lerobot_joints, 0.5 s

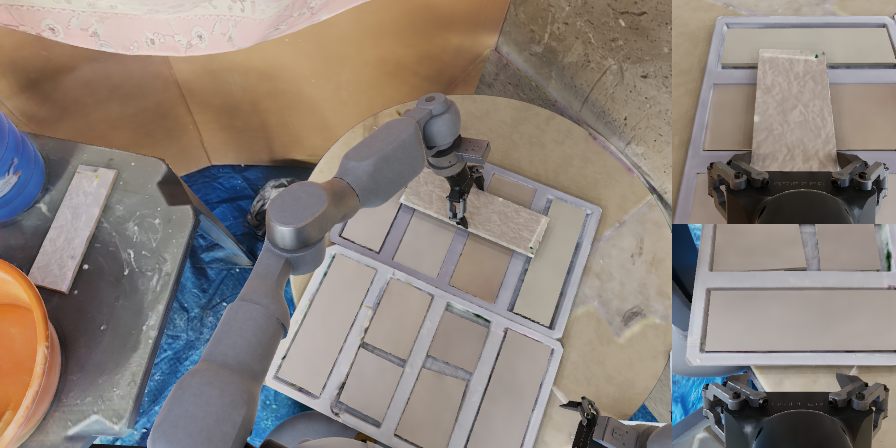R joints -7 1 -58 120 17 -19 -55, 272 -293 102, 1 34 -94, 100 -1 1, 102. L joints -4 -81 48 -27 -17 11 70, 656 -7 87, -1 -50 -87, -100 1 0, 98. Camera 73 68 1261, 33 15 -93, 42 -91 0
{"right_j1.pos": -6.6, "right_j2.pos": 1.0, "right_j3.pos": -58.2, "right_j4.pos": 119.5, "right_j5.pos": 16.7, "right_j6.pos": -19.0, "right_j7.pos": -54.6, "right_grip.pos": 100, "left_j1.pos": -4.1, "left_j2.pos": -80.5, "left_j3.pos": 48.3, "left_j4.pos": -26.7, "left_j5.pos": -17.1, "left_j6.pos": 10.6, "left_j7.pos": 70.4, "left_grip.pos": 97}

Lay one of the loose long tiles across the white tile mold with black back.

{"right_j1.pos": -6.6, "right_j2.pos": 1.0, "right_j3.pos": -58.2, "right_j4.pos": 119.5, "right_j5.pos": 16.7, "right_j6.pos": -19.0, "right_j7.pos": -54.6, "right_grip.pos": 100, "left_j1.pos": -3.7, "left_j2.pos": -82.9, "left_j3.pos": 48.4, "left_j4.pos": -21.7, "left_j5.pos": -17.1, "left_j6.pos": 8.4, "left_j7.pos": 70.3, "left_grip.pos": 80}
